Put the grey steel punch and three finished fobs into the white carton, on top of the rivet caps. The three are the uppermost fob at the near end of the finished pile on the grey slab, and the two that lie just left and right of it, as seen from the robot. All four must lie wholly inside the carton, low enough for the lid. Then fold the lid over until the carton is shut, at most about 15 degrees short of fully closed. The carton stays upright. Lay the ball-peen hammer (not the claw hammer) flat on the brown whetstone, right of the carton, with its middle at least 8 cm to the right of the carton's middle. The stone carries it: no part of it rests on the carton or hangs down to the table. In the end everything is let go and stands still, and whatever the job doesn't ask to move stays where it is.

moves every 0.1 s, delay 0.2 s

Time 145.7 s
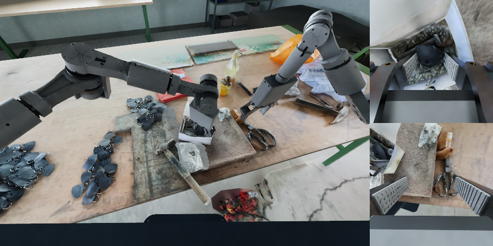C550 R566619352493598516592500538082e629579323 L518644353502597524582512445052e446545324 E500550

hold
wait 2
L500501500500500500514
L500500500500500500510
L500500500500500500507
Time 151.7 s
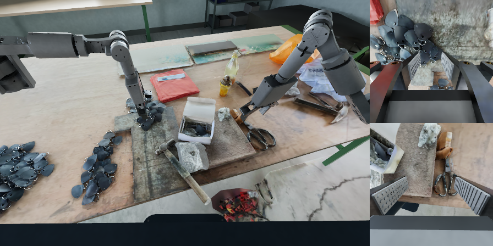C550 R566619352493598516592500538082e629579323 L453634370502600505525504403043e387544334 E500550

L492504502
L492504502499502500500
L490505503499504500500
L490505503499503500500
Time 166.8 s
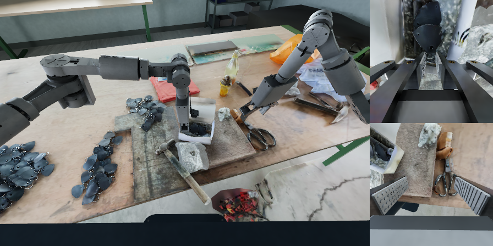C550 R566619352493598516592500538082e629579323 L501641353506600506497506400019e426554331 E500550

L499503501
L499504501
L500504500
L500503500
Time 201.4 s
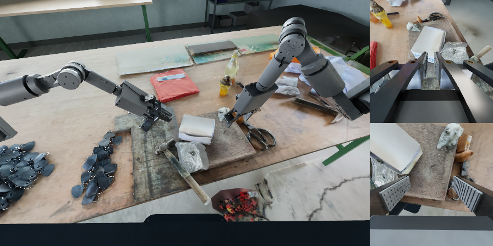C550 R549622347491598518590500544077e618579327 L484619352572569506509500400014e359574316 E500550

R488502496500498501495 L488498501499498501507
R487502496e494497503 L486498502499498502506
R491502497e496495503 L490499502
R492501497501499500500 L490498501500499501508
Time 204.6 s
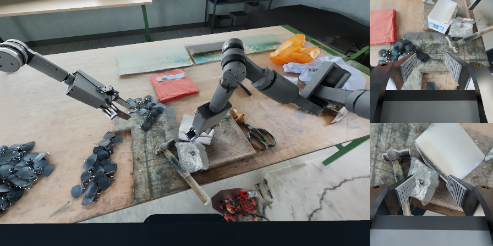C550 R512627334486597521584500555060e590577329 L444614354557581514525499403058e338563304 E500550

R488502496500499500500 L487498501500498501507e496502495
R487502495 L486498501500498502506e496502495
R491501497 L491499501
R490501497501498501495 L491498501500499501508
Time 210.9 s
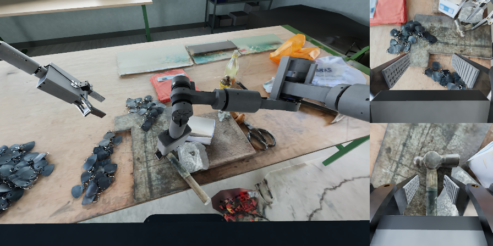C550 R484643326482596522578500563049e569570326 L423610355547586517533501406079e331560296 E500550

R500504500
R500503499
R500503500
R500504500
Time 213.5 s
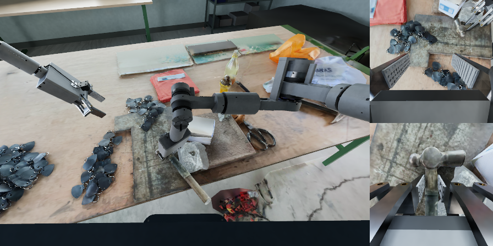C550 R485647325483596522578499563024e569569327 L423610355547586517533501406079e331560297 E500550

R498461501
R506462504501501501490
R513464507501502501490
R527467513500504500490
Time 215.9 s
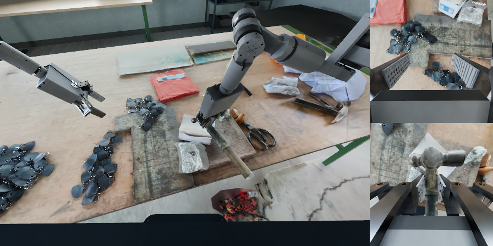C550 R521615341488596524588499547024e600553336 L423610355547586517533501406079e331560297 E500550

R511505505
R512506505500502500490e513497500
R508504503e509495500
R509503504500502499490
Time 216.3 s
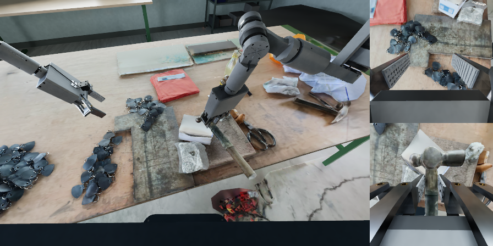C550 R525617342488596524590500544024e604554336 L423610355547586517533501406079e331560297 E500550

R511505505
R512506505500502500490
R509504503
R509504503500502500490
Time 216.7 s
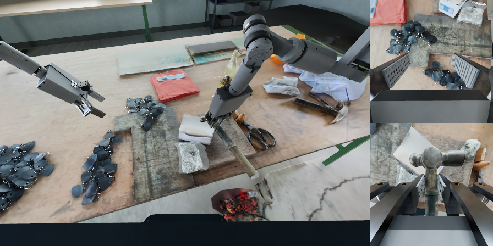C550 R530619344490596524591499541024e609554336 L423610355547586517533501406079e331560297 E500550

R510505504500503500490
R512506505500503500490
R508504503
R509504503500502500490e509495499
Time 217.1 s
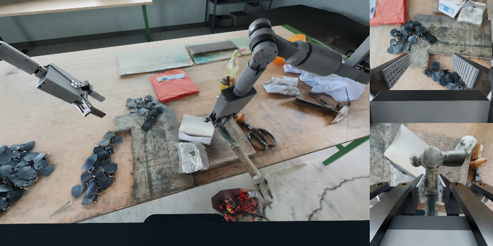C550 R534621346490596525592499538024e613554335 L423610355547586517533501406079e331560297 E500550

R511505505500503500490e511494499
R513505506
R508504503499501500490
R508505503499502500490
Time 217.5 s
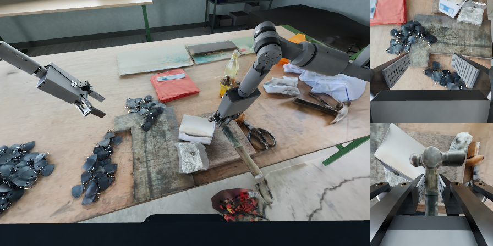C550 R538623348491596525594500535024e617553335 L423610355547586517533501406079e331560297 E500550

R510505505500503500490
R513505505
R509504503500501500490
R508505503500502500490
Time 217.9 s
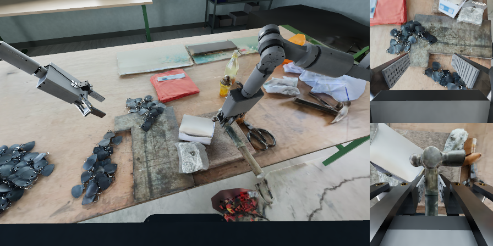C550 R543625349492597524595500532024e621554333 L423610355547586517533501406079e331560297 E500550

R510506504500503500490e509495498
R512506505500503500490e510494498
R509504504
R506506502500501499490
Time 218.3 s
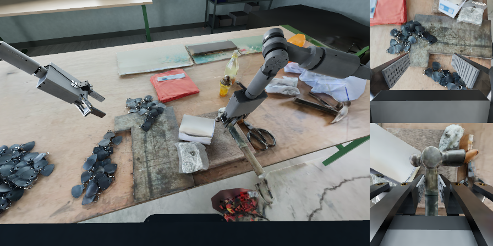C550 R546628351493597525596500529024e624554333 L423610355547586517533501406079e331560297 E500550

R506509503500501500490
R506510503500502500490
R506509502
R502508500
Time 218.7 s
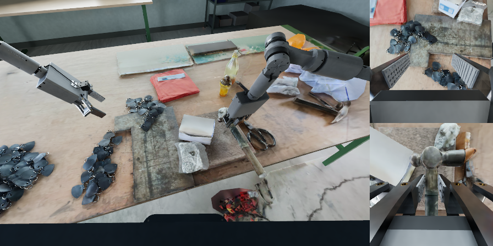C550 R549631352494597525596499527024e627555332 L423610355547586517533501406079e331560297 E500550

R501508500
R501508500e502498500
R500507500e501497500
R500505500
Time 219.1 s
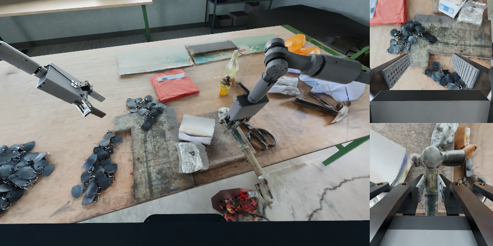C550 R550635352494597525596499527024e628556331 L423610355547586517533501406079e331560297 E500550

R500505500
R500505500
R500503500
R500503500
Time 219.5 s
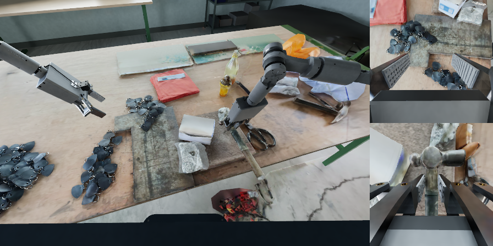C550 R550637353494597525596499527024e628556331 L423610355547586517533501406079e331560297 E500550

R500504500
R500504500e501496501
R500504500e500495501
R501503501
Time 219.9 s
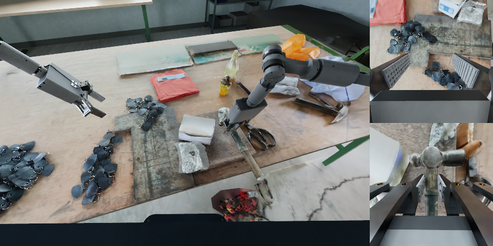C550 R550638352494597525596499527024e628556331 L423610355547586517533501406079e331560297 E500550

R500503500
R499503500
R499504500
R500504500
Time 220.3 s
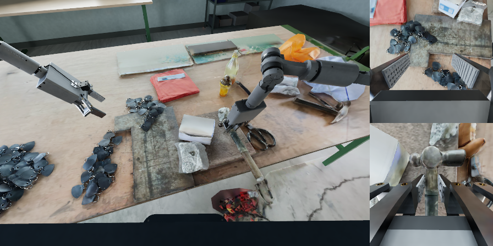C550 R550640353494597525596499527024e628556331 L423610355547586517533501406079e331560297 E500550

R500504500
R500503500
hold
hold
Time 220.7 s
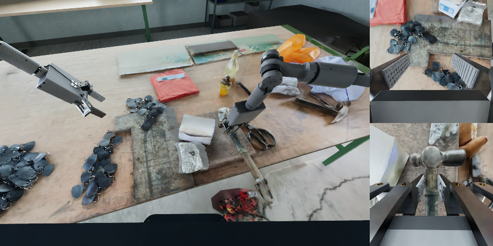C550 R550641353494597525596499526024e628556331 L423610355547586517533501406079e331560297 E500550

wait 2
R500502500
R500504500
R500504500
R500504500
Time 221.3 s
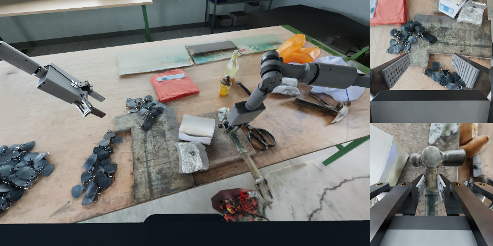C550 R550642353494597525596499526024e628557331 L423610355547586517533501406079e331560297 E500550

R500503499
R500503499
R500504500
R500504500
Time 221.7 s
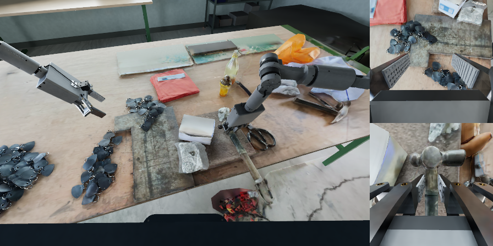C550 R550643353494597525596499526024e628558331 L423610355547586517533501406079e331560297 E500550

R500504500e500496501
R500503500e500495501
R500503500
R500504500
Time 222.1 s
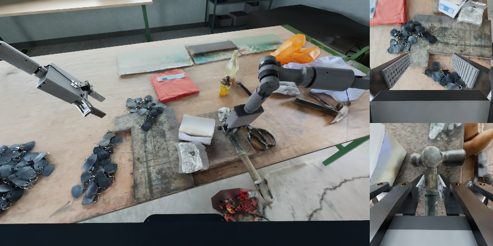C550 R550645352494597525596499527024e628558331 L423610355547586517533501406079e331560297 E500550

R501503500
R500500500
R500500500
hold
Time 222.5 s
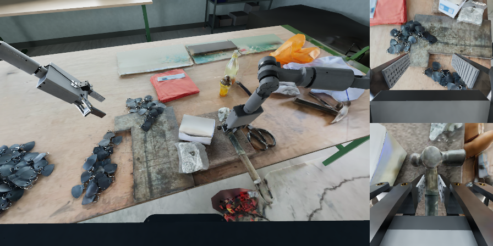C550 R550645353494597525596499527024e628557331 L423610355547586517533501406079e331560297 E500550

hold
R500500500500500500521
R500500500500500500521
R500501500500500500520
R500501500500500500506
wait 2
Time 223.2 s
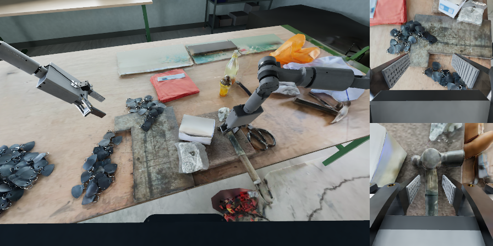C550 R550645353494596526596499527043e628557331 L423610355547586517533501406079e331560297 E500550

hold
R500487500
R500473500
R503463501500500500505
R507458502501500500505
R516456502501500500526
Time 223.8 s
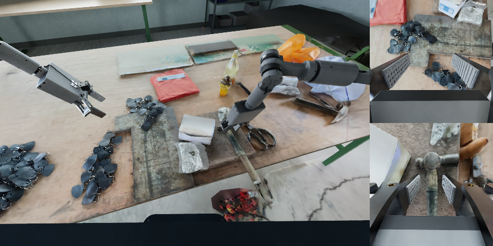C550 R550636352494597524596499527043e629551331 L423610355547586517533501406079e331560296 E500550

R525456502500500500524
R523466503501500500528
R518476502501501501515
R510488501500500500510
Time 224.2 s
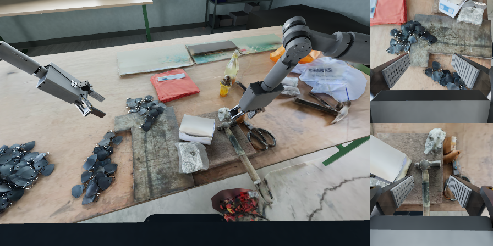C550 R559618353494597525596499527074e636540329 L423610355547586517533501406079e331560297 E500550

R503497501
hold
hold
hold
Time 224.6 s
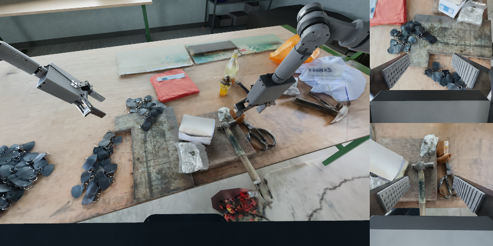C550 R561615353494597525596499527078e639537328 L423610355547586517533501406079e331560297 E500550

hold
hold
hold
hold
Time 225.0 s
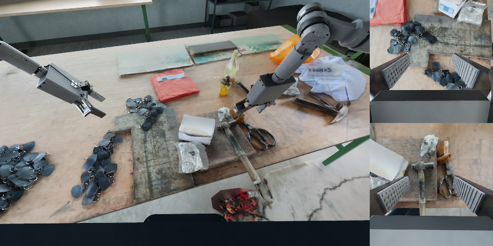C550 R561615353494597525596499527078e639537328 L423610355547586517533501406079e331560297 E500550

hold
hold
hold
hold
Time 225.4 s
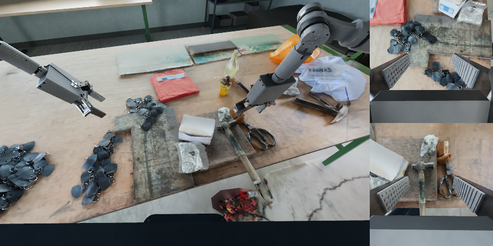C550 R561615353494597525596499527078e639537328 L423610355547586517533501406079e331560297 E500550

hold
hold
hold
hold
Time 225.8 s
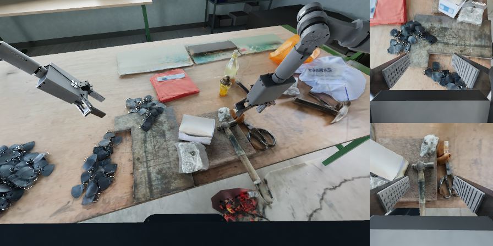C550 R561615353494597525596499527079e639537328 L423610355547586517533501406079e331560297 E500550

done
